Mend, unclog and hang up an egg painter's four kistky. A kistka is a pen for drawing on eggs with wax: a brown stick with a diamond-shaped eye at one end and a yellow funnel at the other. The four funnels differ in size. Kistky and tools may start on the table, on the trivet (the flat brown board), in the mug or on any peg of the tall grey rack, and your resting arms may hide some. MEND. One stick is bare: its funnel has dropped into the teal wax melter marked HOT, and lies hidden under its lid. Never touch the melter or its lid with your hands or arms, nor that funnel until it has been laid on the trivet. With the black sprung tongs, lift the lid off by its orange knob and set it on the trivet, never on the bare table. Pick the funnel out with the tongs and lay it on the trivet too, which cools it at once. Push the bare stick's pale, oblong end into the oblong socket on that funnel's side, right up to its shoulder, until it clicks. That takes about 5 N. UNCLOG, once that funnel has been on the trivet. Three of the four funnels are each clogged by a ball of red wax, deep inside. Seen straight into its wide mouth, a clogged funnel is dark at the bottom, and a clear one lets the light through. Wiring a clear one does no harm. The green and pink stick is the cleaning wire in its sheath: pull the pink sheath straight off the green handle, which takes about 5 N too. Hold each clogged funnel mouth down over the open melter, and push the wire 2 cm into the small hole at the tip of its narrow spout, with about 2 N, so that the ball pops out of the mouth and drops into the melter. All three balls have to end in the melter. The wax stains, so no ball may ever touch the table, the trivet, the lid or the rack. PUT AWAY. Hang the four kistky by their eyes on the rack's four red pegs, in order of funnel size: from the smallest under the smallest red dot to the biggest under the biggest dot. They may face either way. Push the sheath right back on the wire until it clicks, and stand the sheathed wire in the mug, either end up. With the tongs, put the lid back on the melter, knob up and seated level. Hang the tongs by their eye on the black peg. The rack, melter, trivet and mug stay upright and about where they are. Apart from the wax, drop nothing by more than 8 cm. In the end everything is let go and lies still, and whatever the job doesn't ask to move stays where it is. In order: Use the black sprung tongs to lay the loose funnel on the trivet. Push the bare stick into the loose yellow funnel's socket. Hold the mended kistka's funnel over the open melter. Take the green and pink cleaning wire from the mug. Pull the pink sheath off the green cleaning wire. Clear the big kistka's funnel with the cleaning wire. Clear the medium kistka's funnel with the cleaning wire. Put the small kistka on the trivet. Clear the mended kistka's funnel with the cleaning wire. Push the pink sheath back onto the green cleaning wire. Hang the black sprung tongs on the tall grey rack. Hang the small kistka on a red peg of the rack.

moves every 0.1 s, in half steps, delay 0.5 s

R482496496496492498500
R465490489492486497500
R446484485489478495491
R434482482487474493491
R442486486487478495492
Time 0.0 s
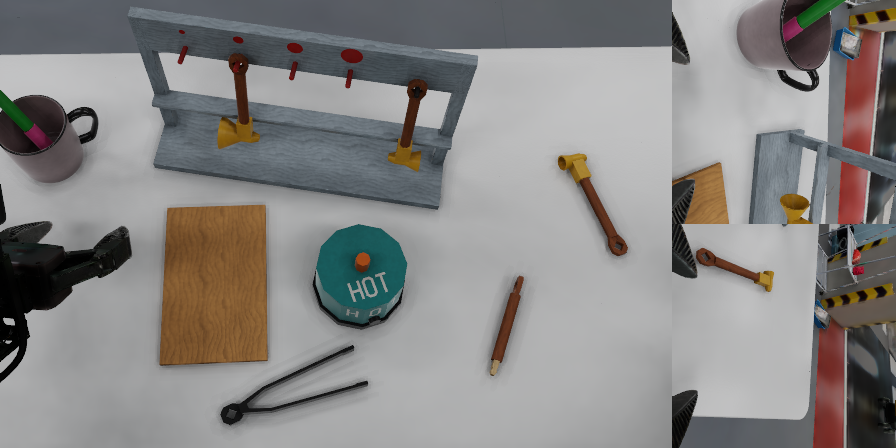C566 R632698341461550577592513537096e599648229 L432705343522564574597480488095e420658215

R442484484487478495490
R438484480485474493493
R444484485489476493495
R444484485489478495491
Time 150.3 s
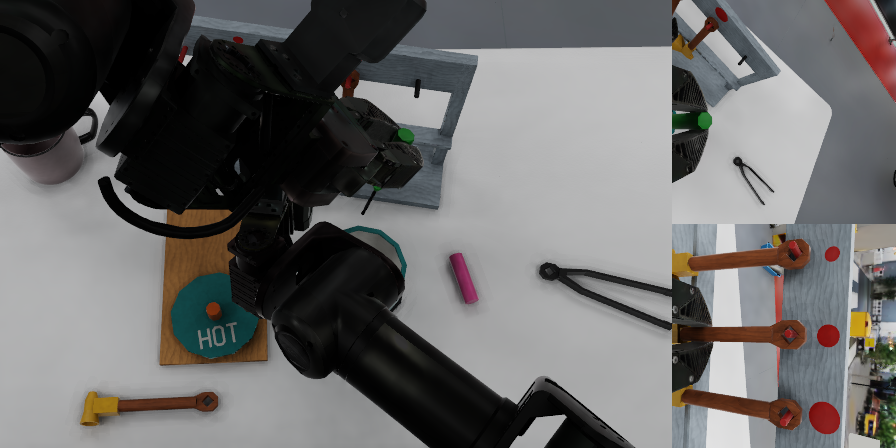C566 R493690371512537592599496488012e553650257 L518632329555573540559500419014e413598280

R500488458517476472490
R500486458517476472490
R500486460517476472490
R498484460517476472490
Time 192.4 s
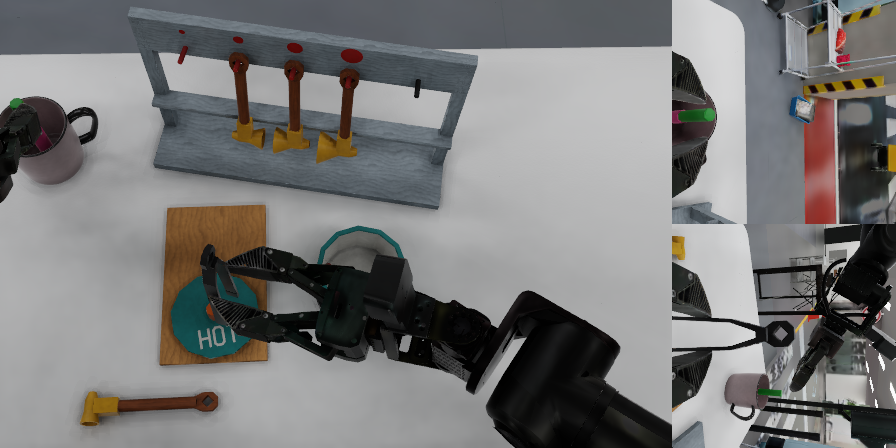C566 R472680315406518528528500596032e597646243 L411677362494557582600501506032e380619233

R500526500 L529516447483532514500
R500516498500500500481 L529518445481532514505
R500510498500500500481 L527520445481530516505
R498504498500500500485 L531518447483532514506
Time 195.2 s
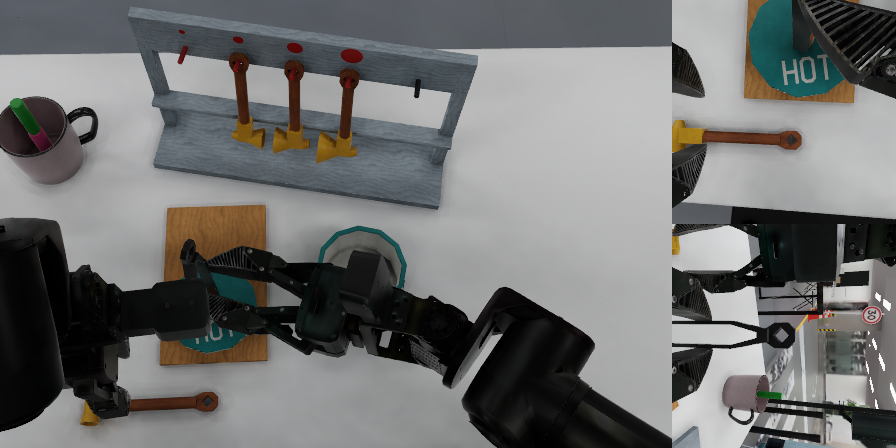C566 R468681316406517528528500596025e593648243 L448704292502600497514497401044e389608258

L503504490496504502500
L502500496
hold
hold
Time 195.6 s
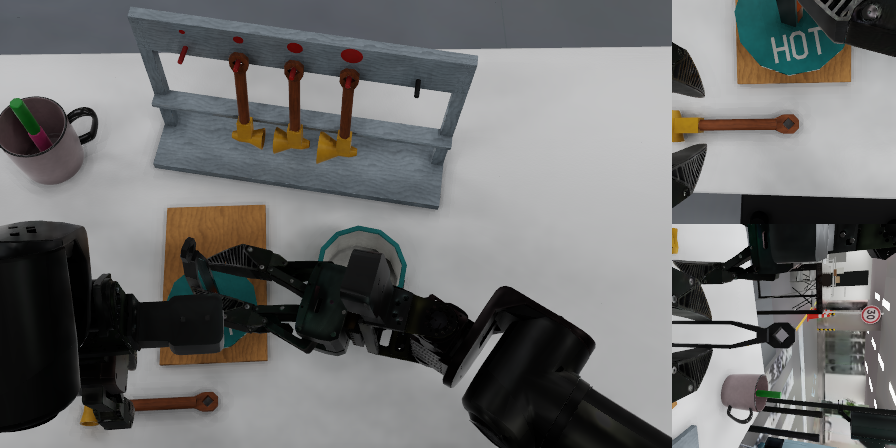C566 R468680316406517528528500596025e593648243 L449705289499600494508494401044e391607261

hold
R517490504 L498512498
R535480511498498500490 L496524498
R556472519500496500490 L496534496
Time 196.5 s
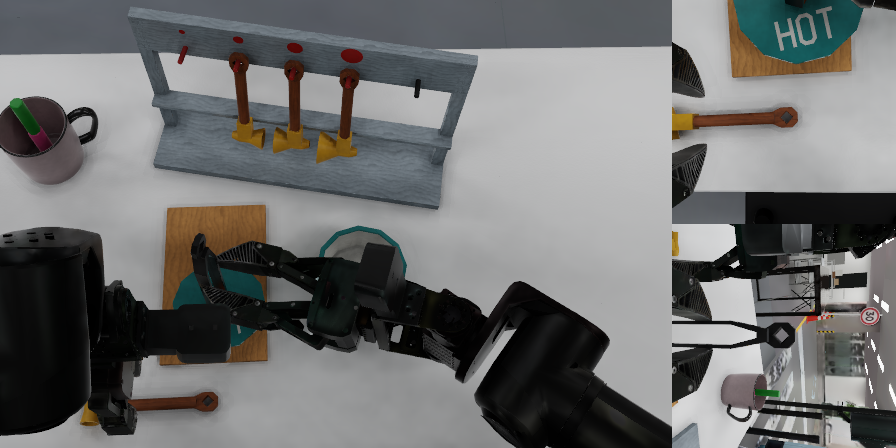C566 R475677317405517526526501597025e598644243 L449709288499600493507493401044e392608262

R577484523 L500520496e503496506
R548490519e515488492 L500514498e503492506
R548498517502498498490e511492493 L496506502
R560502514 L498504502
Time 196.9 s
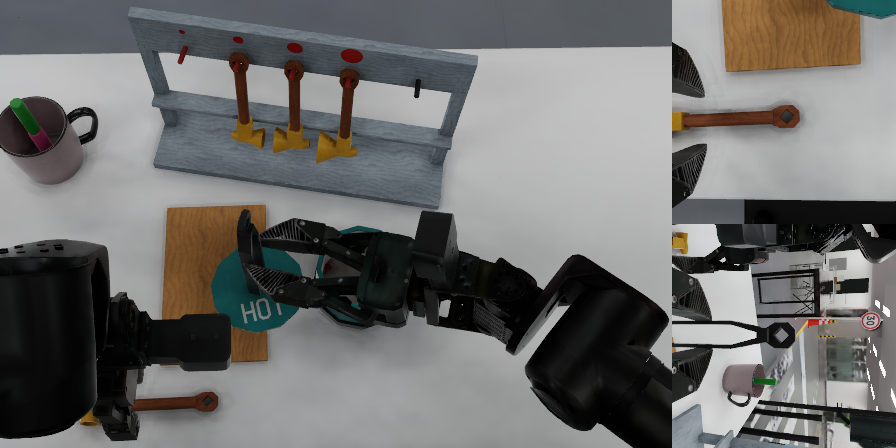C566 R483672320404517523524501597025e604640243 L449713288499600493507493401044e393610262

R579502526500498498490 L500504500
R550502517
R548504519 L500504498500500500460
R554502517502498500490 L500502498500500500460
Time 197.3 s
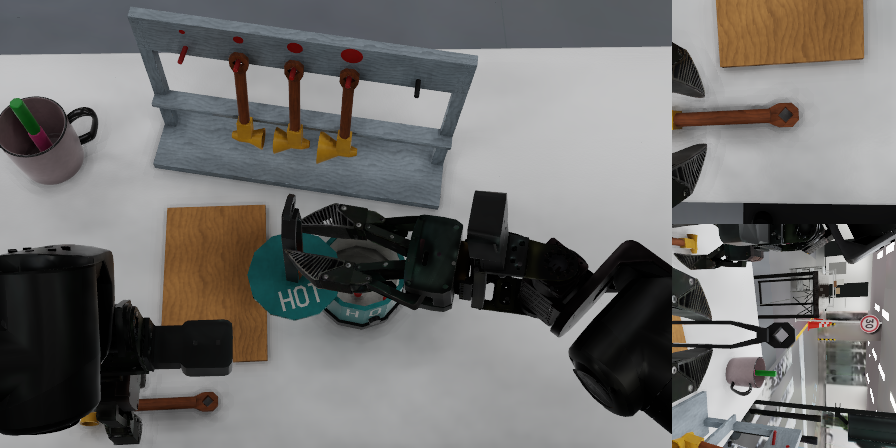C566 R496670323404518521521500598025e609636242 L449716287499600492507492401044e393610262

R558508520500498498490 L500502500500500500465e500490504
R529504513 L499502494498500500484e501490506
R511498509 L498502496500500500489
R504498504 L500502496500500500489
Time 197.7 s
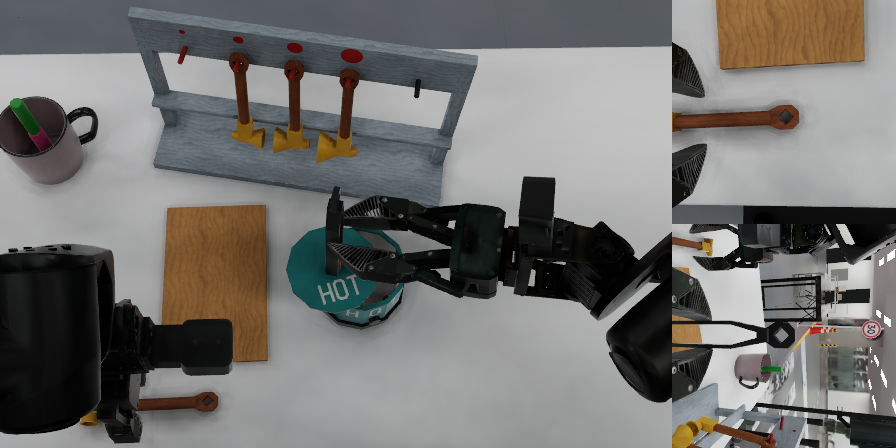C566 R504670325403518519519501598025e610634242 L449716288498600492507493401036e394610263

R502498502 L500502496498500500489
L500502496
R502498502 L500502496
L500486496
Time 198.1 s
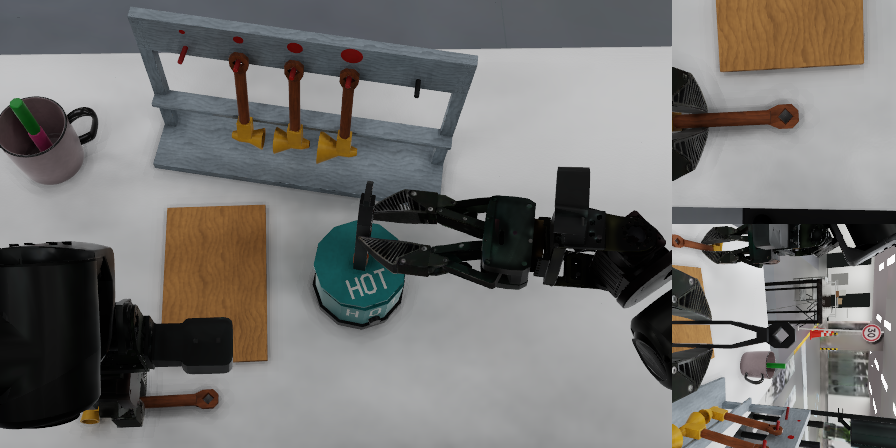C566 R511671327403519518518501598025e611633242 L449716288499600493507493401012e394609263

L500474496
L500474502
L501476508
L501476506
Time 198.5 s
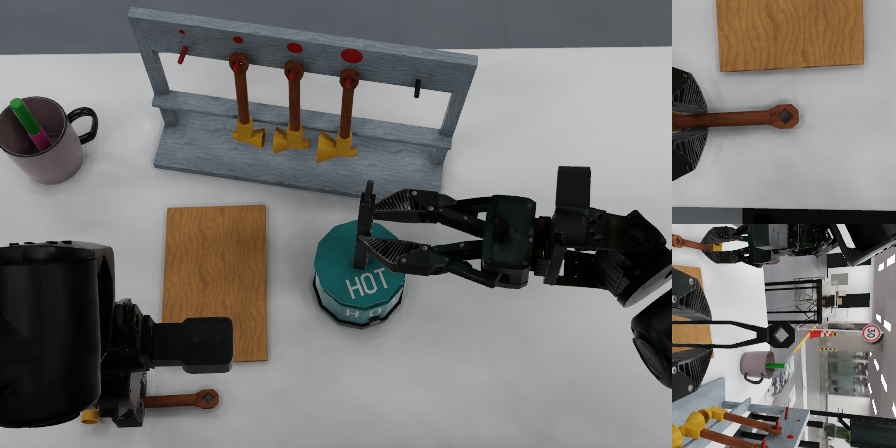C566 R512671327403519518518501598025e611633242 L449716288499600493508493401012e394608263

L501478508
L501480506
L501480506e496476504
L501480506e497474506
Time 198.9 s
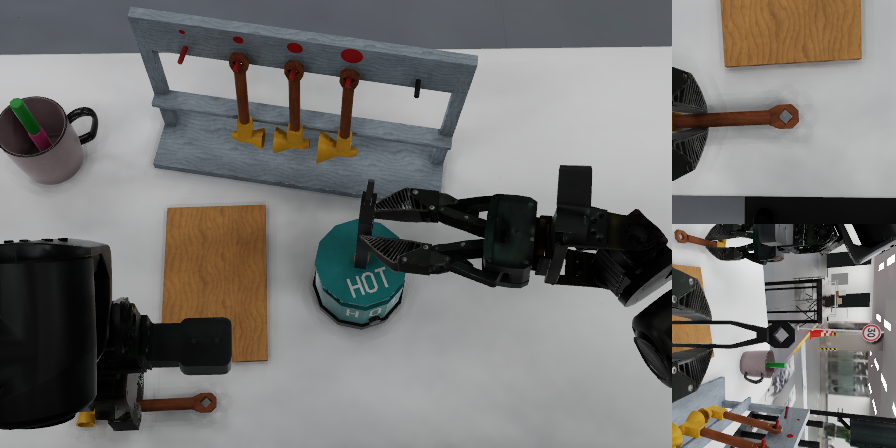C566 R512671328403519518518501598025e611633242 L448712287498600491507492401012e393607263

L499480510
L501488506
L500494504
L498496504
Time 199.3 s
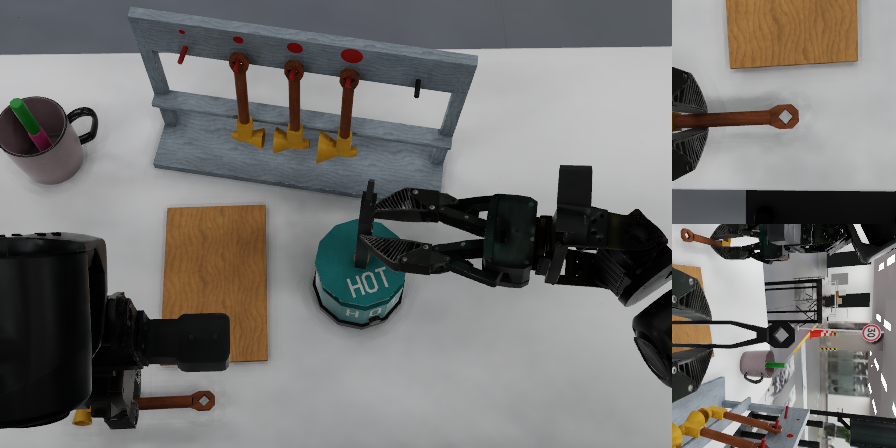C566 R512671328403519518518500598025e611633242 L449708286499600491508491401012e393605264

L498496504
L500498504
hold
hold
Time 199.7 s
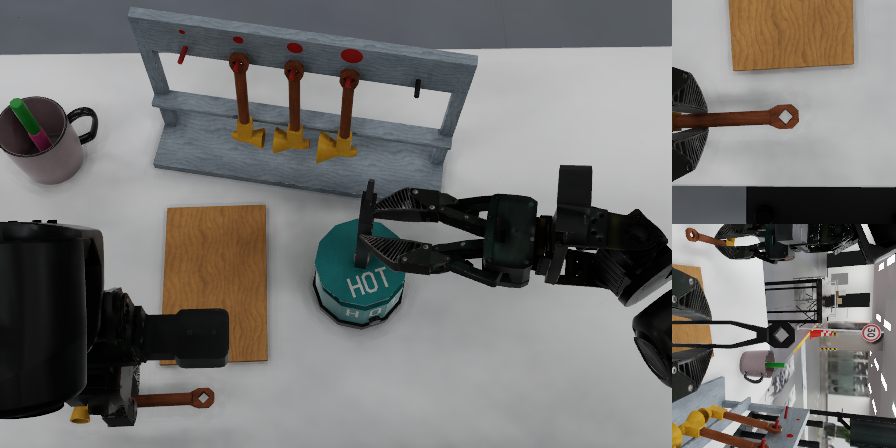C566 R512671328403519518518500598025e611633242 L449707287499600492507492401013e392602264

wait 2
R502506502
R502512502
R500516500
R498518498500500498490
R500518498
R500518498
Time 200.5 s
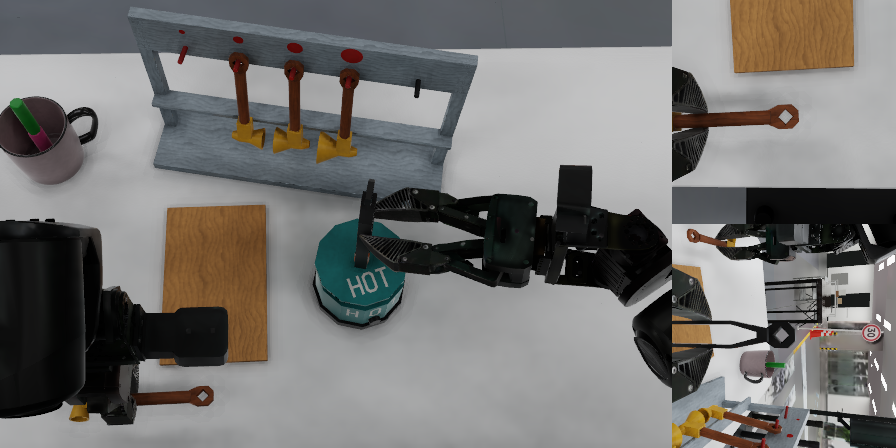C566 R512671328403519518519500598025e611633242 L448707287499600492508492401013e392602264

R498518498
R498512496
R498506496
R498504496
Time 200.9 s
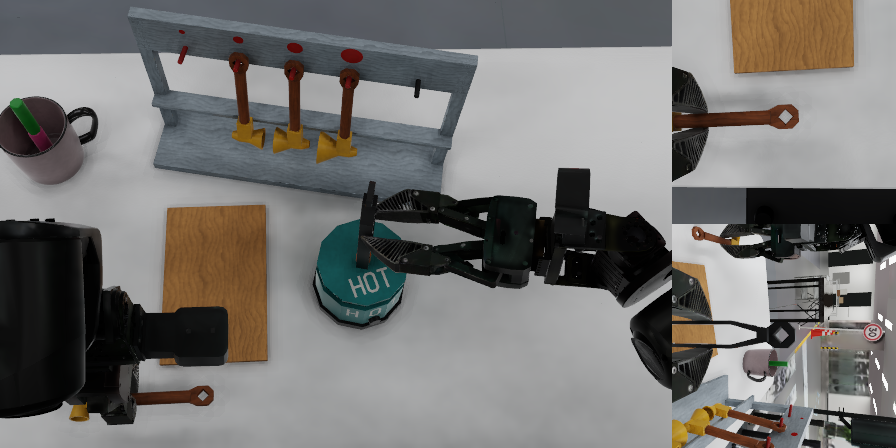C566 R512673328404520519519500598025e610634243 L449706287499600492508492401013e392602264

R498504496
R498504496
R500502498
hold
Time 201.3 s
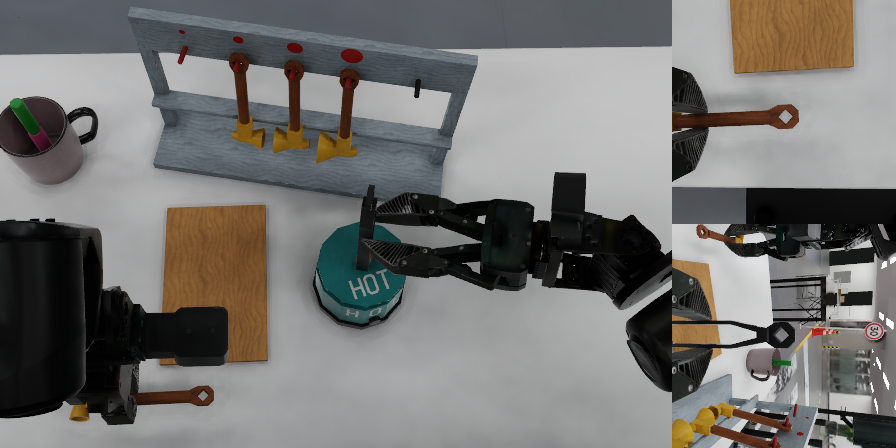C566 R512675328404520519519500598025e609635243 L449706287499600492507492401013e392602264

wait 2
R500502500500500500514 L501498510506496495490
R500502500500500500507 L502494522509492491490
L505490536515484485490
L509488547518478482490
L507488552520476480490
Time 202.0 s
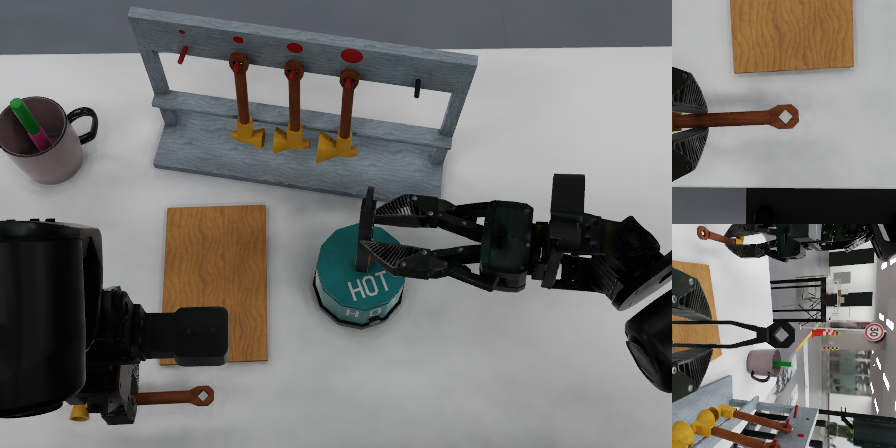C566 R512675328404520518519500598026e609635243 L449706288499600493508493401013e391602263

L507488554522476478490
L505488552520476478490
L505488552520476480490
R500486498 L505488554520476480490
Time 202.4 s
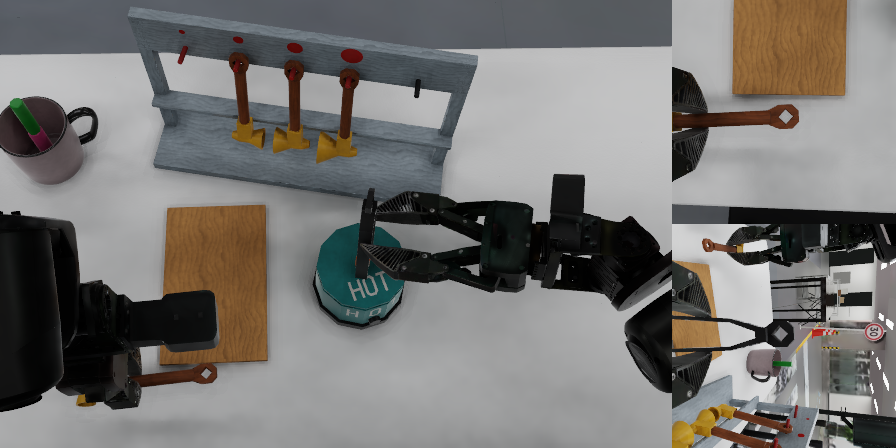C566 R512675328404520518519500598033e609635243 L450704296510599505519503402012e387604257

R500470498 L505490552520476480490
R503454506500506500495 L501490552520476480490
R505448514502512500495 L503490552520476480490
R508464519500524500488 L501490552520476480490
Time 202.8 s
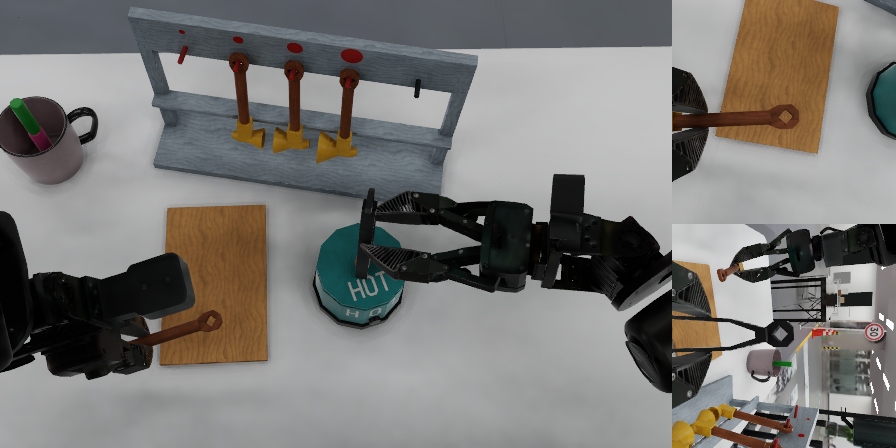C566 R512675328404520518519500598033e610634242 L453702308522595524536514408013e382605249

R510486523498534498489 L503490550520476480490
R512498521496536498484 L501492550518476480490
R510494523496534498488 L503492550518476480490
R510496523496536498487 L501492550520476480490
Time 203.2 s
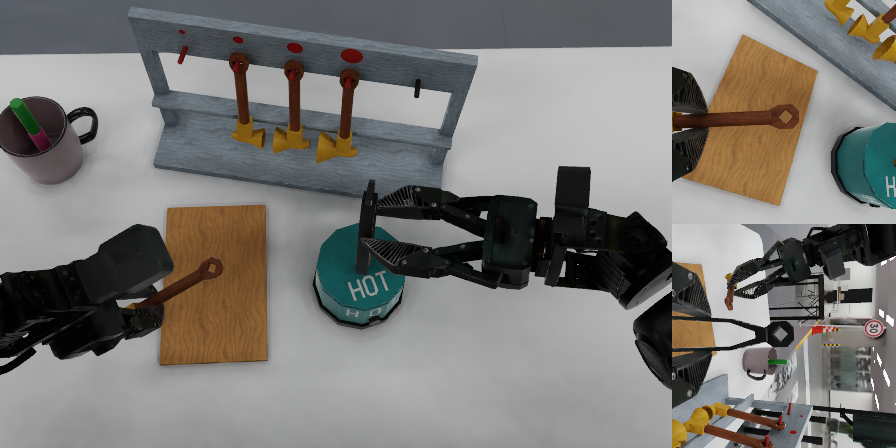C566 R512668329405520522523500597030e613632241 L454699318529587540551521417013e380607244

R510496523498536498489 L505492548520476480490
R510504521498536498483 L505494550520478480490
R510506523496536498483e490522481 L507492550520478478490
R508508521496536498483e482530482 L503494550520476480490
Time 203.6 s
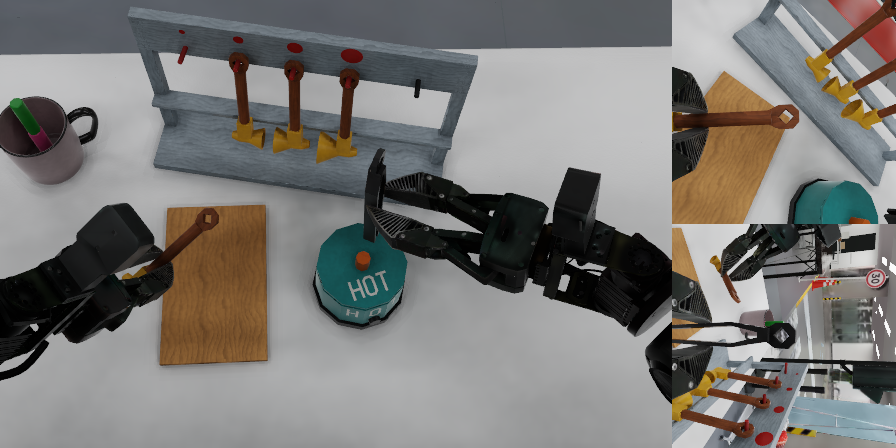C566 R515667335414522546547502588019e617629236 L455696330533575558568524431013e379609241

R506508523498536500490 L505494550520478480490
R506510523498536500490 L507492550520478480490
R506512522496536500490 L505492552520476480490
R504514522496536498490 L507492552520478480490e538560502
